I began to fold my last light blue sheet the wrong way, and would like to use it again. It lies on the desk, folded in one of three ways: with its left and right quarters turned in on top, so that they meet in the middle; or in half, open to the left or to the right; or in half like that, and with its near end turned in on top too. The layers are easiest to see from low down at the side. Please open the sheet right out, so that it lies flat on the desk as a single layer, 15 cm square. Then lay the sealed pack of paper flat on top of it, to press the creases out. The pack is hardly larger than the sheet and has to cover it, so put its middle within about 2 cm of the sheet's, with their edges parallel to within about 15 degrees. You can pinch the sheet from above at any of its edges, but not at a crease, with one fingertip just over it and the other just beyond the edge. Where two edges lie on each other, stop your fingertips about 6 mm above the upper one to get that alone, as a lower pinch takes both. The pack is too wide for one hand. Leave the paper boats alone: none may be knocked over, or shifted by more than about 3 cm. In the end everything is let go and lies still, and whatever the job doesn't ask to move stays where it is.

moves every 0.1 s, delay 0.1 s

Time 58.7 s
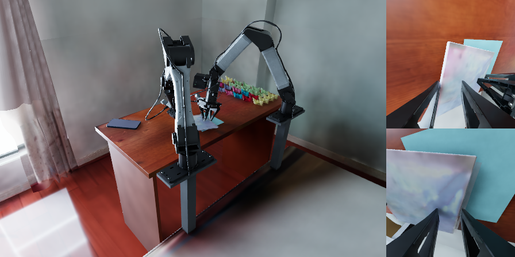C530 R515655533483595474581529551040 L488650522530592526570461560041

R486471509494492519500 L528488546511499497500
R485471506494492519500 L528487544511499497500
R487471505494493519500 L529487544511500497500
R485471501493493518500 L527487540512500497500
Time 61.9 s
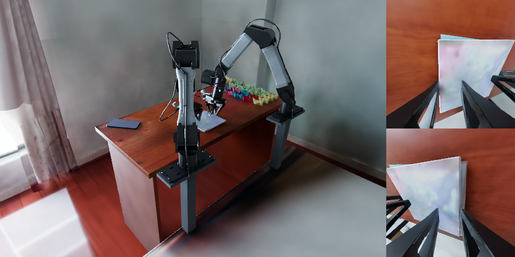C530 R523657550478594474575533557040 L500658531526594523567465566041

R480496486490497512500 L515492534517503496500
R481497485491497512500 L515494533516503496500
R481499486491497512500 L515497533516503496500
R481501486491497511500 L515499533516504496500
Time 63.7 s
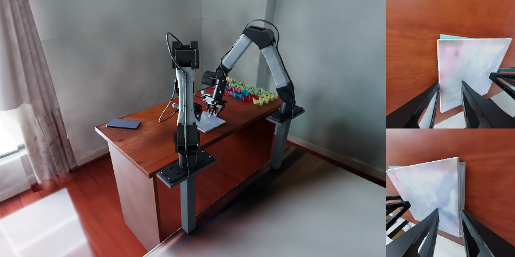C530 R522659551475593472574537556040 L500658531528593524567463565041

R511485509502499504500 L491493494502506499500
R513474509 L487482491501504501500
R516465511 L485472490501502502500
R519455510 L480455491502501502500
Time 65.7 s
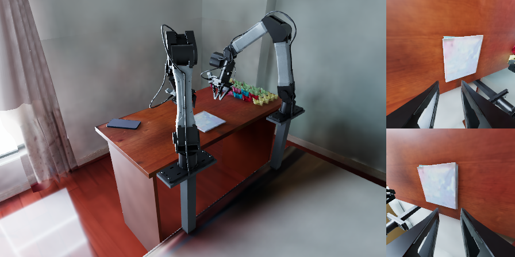C530 R529636556470592474571540558040 L494636525533591524570459559041

hold
hold
hold
hold
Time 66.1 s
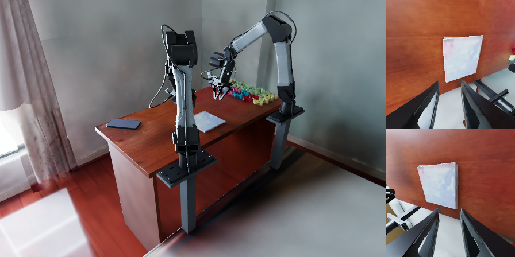C530 R529636556470592474571540558040 L493636525533591524570459559041

hold
hold
hold
hold
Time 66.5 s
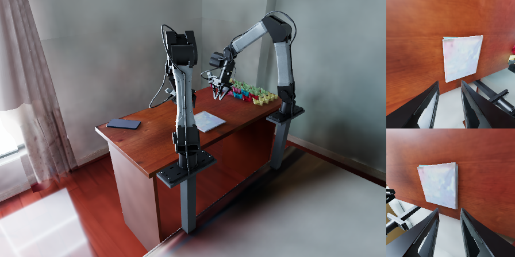C530 R529636556470592474571540558040 L493636525533591524570459559041

hold
hold
hold
hold
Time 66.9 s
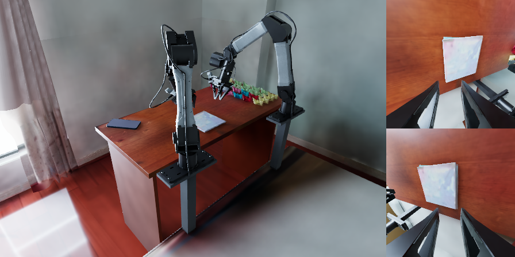C530 R529636556470592474571540558040 L493636525532591524570459559041

done
